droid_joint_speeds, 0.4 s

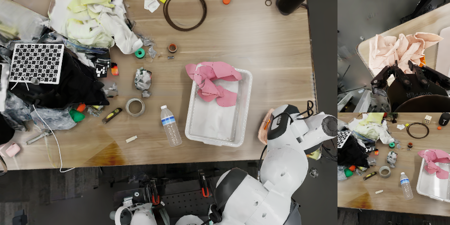R joints -24 38 -27 -111 26 143 -43, 397 -465 104, -1 0 -100, 39 92 0, 40. Camera 404 61 1352, 10 -1 -100, -9 -100 0

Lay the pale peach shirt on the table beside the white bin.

[-0.03, 0.07, 0.04, 0.02, 0.03, 0.05, -0.02, 1.00]
